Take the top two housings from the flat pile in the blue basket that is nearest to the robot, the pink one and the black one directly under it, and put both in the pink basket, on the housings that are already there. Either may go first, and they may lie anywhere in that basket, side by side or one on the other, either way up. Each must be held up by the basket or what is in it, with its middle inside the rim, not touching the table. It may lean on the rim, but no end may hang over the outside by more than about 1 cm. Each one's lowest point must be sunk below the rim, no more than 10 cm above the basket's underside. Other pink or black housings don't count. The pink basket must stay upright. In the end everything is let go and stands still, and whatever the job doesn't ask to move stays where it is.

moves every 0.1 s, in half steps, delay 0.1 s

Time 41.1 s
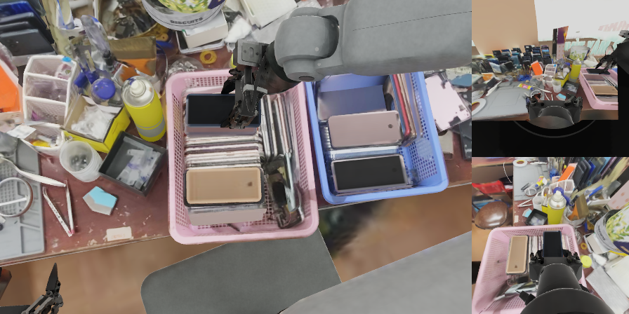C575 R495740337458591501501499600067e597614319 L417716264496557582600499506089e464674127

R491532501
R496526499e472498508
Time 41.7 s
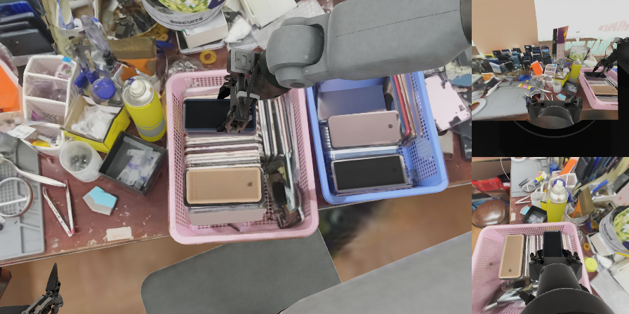C575 R493747338459591501501500600067e591616322 L417716264496557582600499506089e464674127

R502518501
R502516501
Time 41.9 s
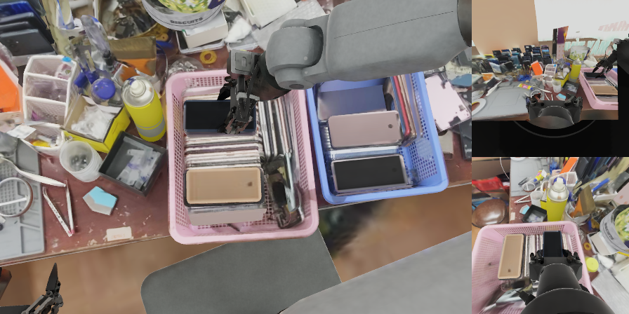C575 R493749338459591501501500600067e590616322 L417716264496557582600499506089e464674127

R502516501e484498503
R502516501e484498503
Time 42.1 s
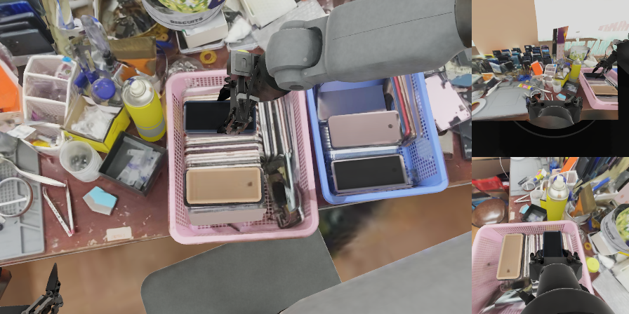C575 R493750337459591501501500600067e590617322 L417716264496557582600499506089e464674127

R504512501
R501506503
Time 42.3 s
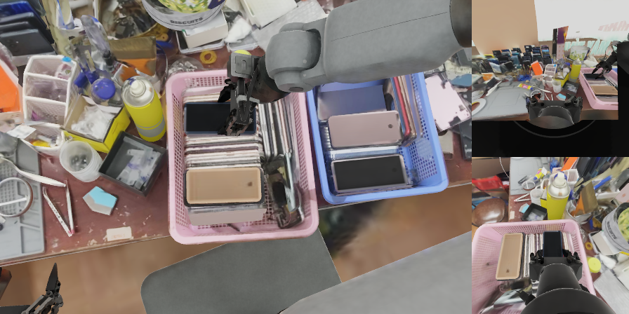C575 R493751338459591501501500600067e588617323 L417716264496557582600499506089e464674127

R502504501
R502504501
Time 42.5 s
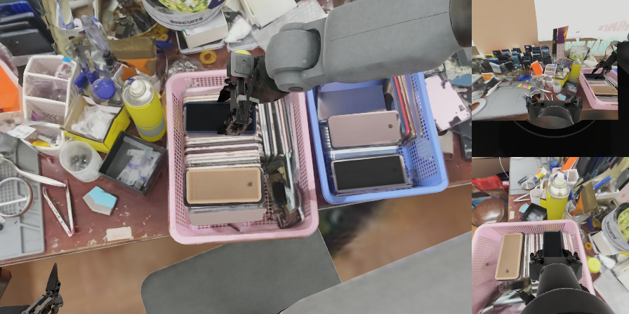C575 R494751338459591501501499600067e588617323 L417716264496557582600499506089e464674127

hold
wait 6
R500502500500500500514
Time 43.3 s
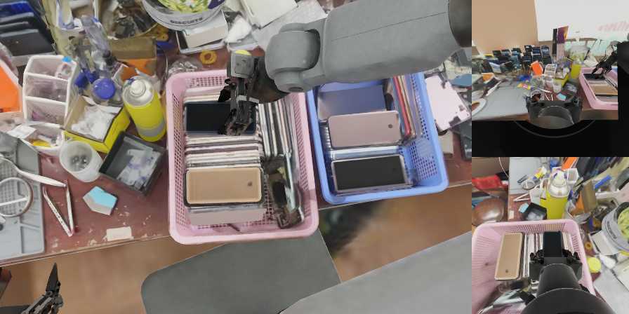C575 R493751338459591501501499600067e588617323 L417716264496557582600499506089e464674127

R500502500500500500514
R500500500500500500511
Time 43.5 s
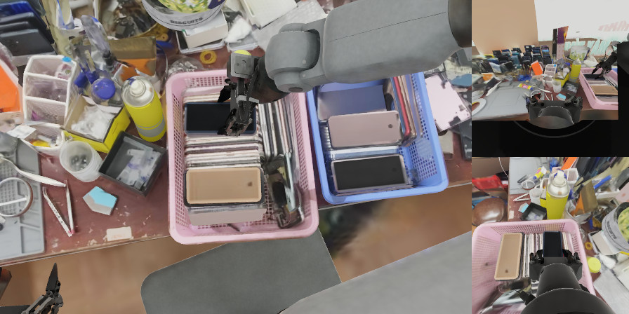C575 R493752338459591501501499600077e588617323 L417716264496557582600499506089e464674127

hold
hold
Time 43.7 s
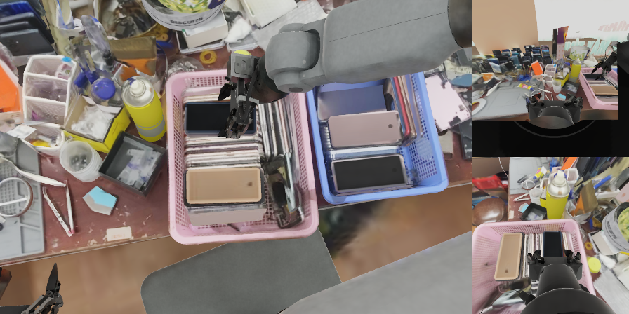C575 R493752338459591501501499600079e588617323 L417716264496557582600499506089e464674127

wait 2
R500480500
R500460500
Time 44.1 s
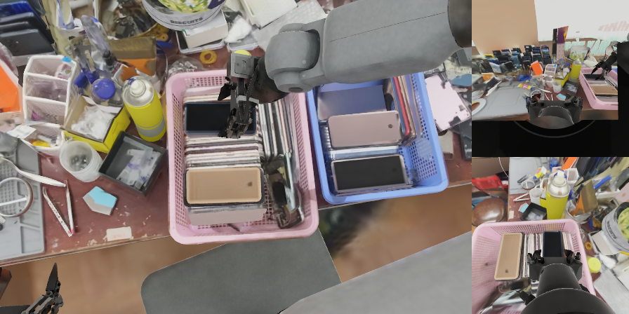C575 R494751337460592501501500600079e588616322 L417716264496557582600499506089e464674127

R510438501
R520428502
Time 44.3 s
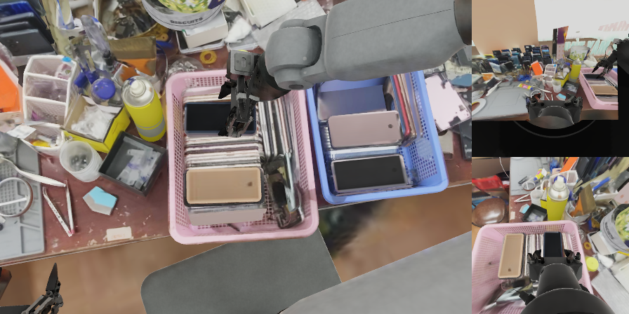C575 R494747337460592501501500600079e590614322 L417716264496557582600499506089e464674127

R539434504
R551444504
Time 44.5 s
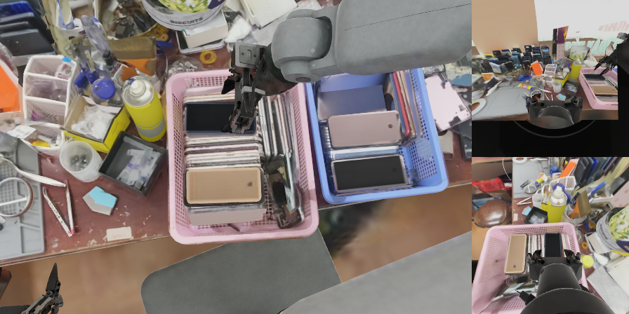C575 R497739337459591500500500600079e596609319 L417716264496557582600499506089e464674127

R552456502e545456470
R543462503e534460473
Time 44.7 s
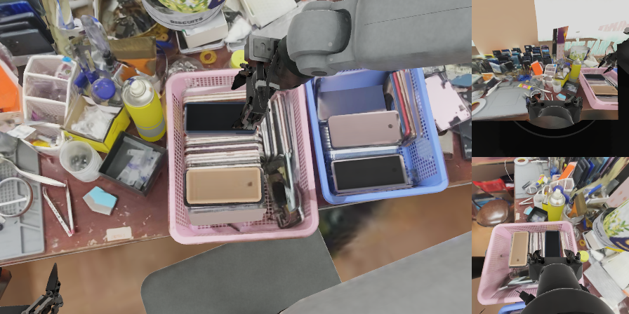C575 R502735337459591500500500600079e599606317 L417716264496557582600499506089e464674127

R527478502
R508490502
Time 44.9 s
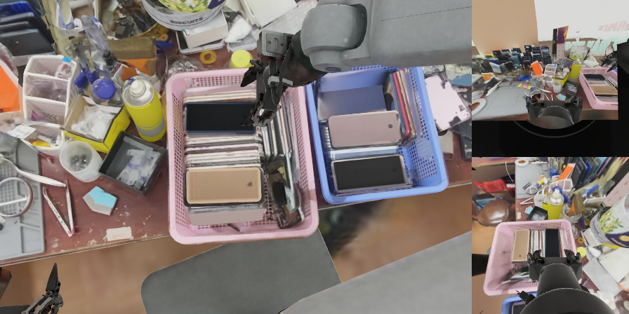C575 R506732338459591501501499600079e602602314 L417716264496557582600499506089e464674127

hold
hold
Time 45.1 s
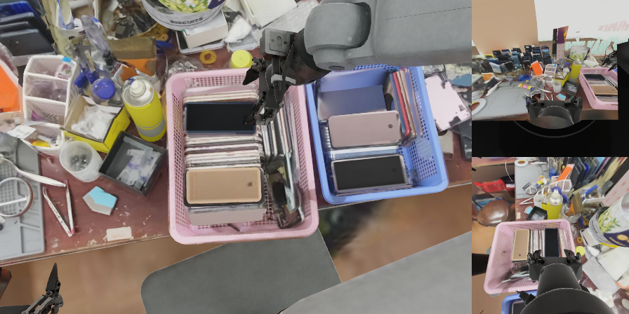C575 R506732338459591501501499600079e603602314 L417716264496557582600499506089e464674127

hold
hold
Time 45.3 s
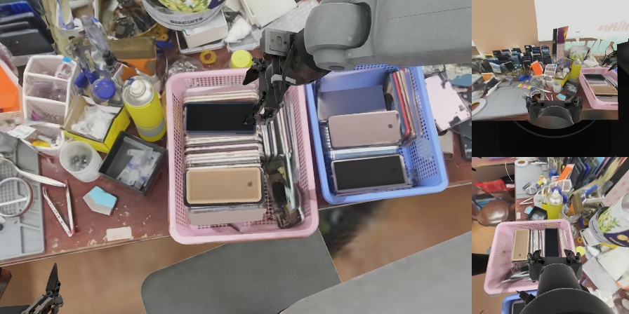C575 R506732338459591501501499600079e603602314 L417716264496557582600499506089e464674127

hold
hold
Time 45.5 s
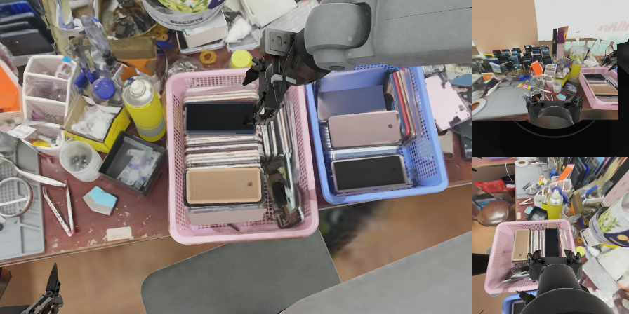C575 R506732337459591501501499600079e603602314 L417716264496557582600499506089e464674127

hold
hold
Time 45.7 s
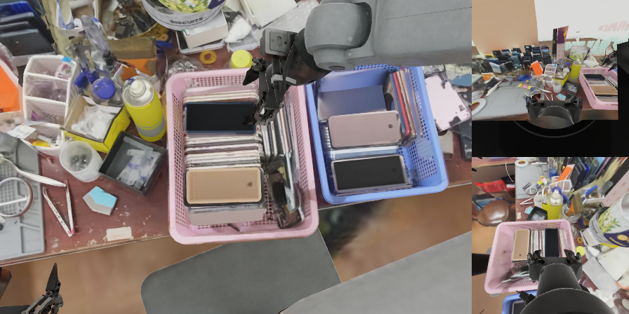C575 R506732337459591501501499600079e603602314 L417716264496557582600499506089e464674127

hold
hold
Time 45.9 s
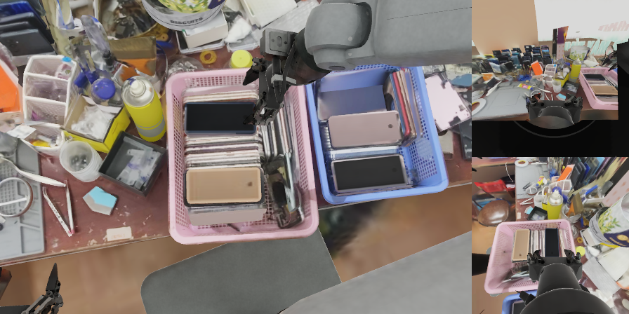C575 R506732337459591501501499600079e603602314 L417716264496557582600499506089e464674127

hold
hold
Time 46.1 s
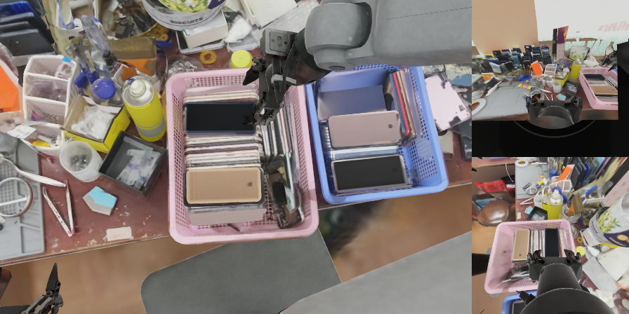C575 R506732337459591501501499600079e603602314 L417716264496557582600499506089e464674127

done
